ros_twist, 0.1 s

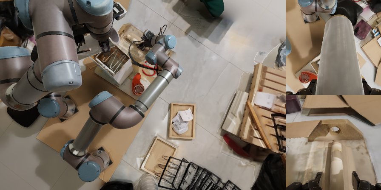R 706 299 81, -29 58 -76, 93 35 -8, 56. L 477 209 581, -9 17 -98, 33 94 13, 79. Camera 453 -96 1204, 5 7 -100, 82 -57 0

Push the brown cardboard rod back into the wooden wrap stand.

right_twist: {linear: {x: 0.003, y: -0.004, z: 0.003}, angular: {x: 0.00, y: 0.00, z: 0.00}}
right_gripper: {position: 0.056}
left_twist: {linear: {x: 0.000, y: 0.000, z: 0.000}, angular: {x: 0.00, y: 0.00, z: 0.00}}
left_gripper: {position: 0.038}
